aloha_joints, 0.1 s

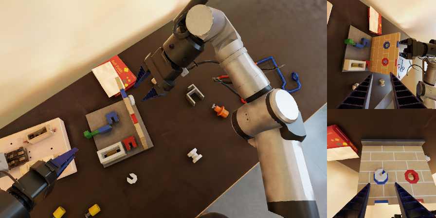R joints -89 -42 39 -37 -111 95 15, 498 -74 144, -6 67 -74, -100 -8 1, 51. L joints 46 103 64 -132 128 31 37, 375 149 215, 54 -66 -52, 12 -55 82, 37. Camera 191 -20 810, 32 -14 -94, -39 -92 0
[0.798, 1.803, 1.112, -2.309, 2.227, 0.536, 0.648, 0.35, -1.548, -0.734, 0.684, -0.647, -1.937, 1.656, 0.259, 0.50]

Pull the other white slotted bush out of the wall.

[0.798, 1.803, 1.112, -2.309, 2.227, 0.536, 0.648, 0.36, -1.571, -0.722, 0.694, -0.607, -1.933, 1.658, 0.275, 0.50]
